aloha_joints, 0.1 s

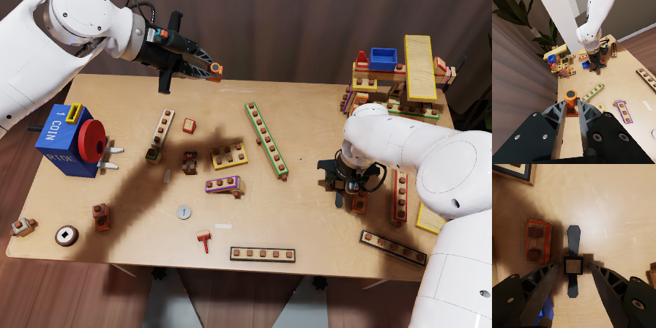R joints 10 -69 -70 -63 -18 -41 11, 489 -271 21, 0 1 -100, 6 100 1, 49. L joints 1 -50 -7 -68 -36 3 -61, 578 59 333, 24 -73 -64, -89 10 -44, 14. Camera 105 -46 829, 47 3 -88, 7 -100 0
[0.020, -0.868, -0.131, -1.186, -0.620, 0.052, -1.069, 0.17, 0.170, -1.197, -1.221, -1.098, -0.317, -0.714, 0.200, 0.60]

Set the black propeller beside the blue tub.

[0.020, -0.868, -0.131, -1.186, -0.620, 0.052, -1.069, 0.00, 0.275, -1.187, -1.222, -1.179, -0.310, -0.729, 0.228, 0.74]
